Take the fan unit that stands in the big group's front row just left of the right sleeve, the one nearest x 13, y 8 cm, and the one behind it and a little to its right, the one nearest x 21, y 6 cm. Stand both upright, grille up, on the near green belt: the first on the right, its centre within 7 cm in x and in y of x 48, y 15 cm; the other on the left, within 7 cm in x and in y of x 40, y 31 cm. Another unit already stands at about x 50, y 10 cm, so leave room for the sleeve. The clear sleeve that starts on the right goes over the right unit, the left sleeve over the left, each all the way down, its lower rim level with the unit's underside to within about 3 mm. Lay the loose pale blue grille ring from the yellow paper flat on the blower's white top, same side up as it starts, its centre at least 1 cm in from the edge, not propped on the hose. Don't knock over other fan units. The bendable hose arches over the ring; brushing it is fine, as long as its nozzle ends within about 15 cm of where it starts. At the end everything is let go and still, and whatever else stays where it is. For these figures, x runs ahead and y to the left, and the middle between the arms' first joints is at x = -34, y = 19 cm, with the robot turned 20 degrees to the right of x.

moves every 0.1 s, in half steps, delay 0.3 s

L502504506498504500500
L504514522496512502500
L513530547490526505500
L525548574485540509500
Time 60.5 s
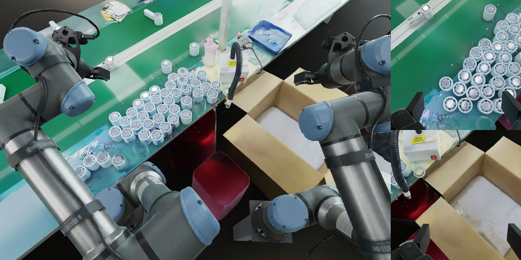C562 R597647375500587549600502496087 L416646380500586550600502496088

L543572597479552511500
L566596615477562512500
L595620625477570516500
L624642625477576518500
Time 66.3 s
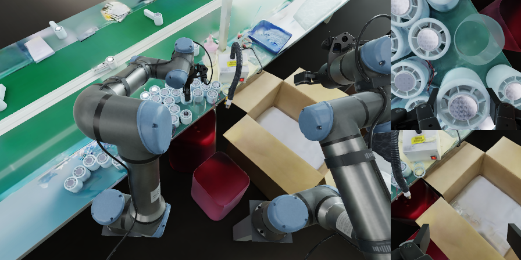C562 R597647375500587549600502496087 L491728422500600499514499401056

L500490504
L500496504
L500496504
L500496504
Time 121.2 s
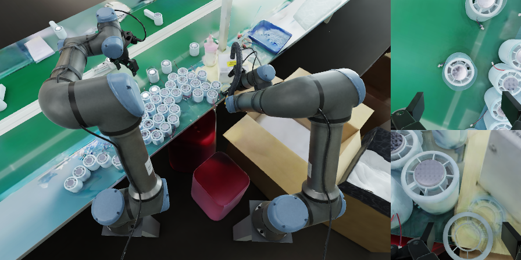C562 R545750450455582535561500579077 L417714447500600500589500455087

R500502498500500500460
R500502498500500500460
R500502498500500500460
R500504500498500500460
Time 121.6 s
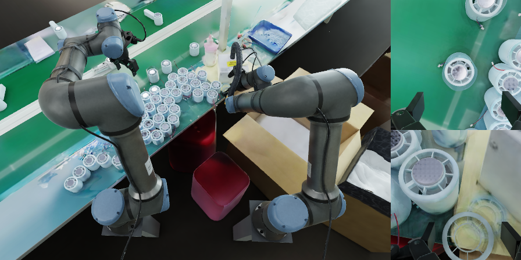C562 R545751450455582535561500579068 L417714447500600500589500455087

R500502500498500500460
R500502500500500500460
R502502498
hold
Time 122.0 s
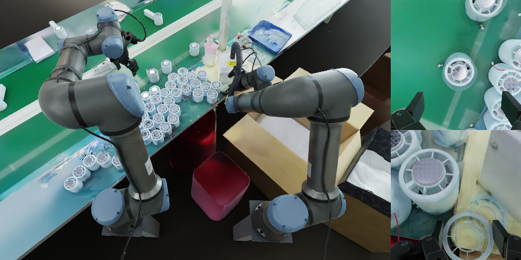C562 R545751450455582535561500579059 L417714447500600500589500455087

hold
hold
R504492498
R506480498
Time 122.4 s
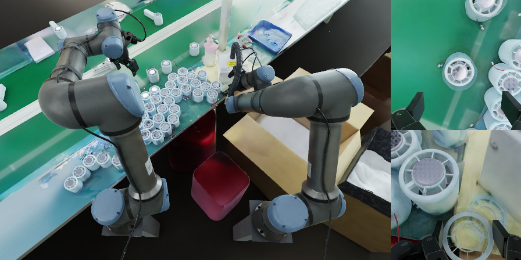C562 R544751450455582536561500579059 L417714447500600500589500455087

R506478498
R512472503
R516472503
R522466506
R520466505
R516474507
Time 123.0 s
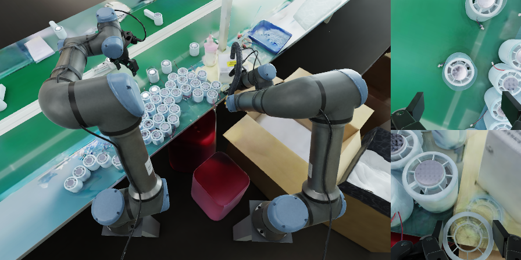C562 R545749450455582535561500579059 L417714447500600500589500455087

R514474505
R516472507
R520466505
R522466508
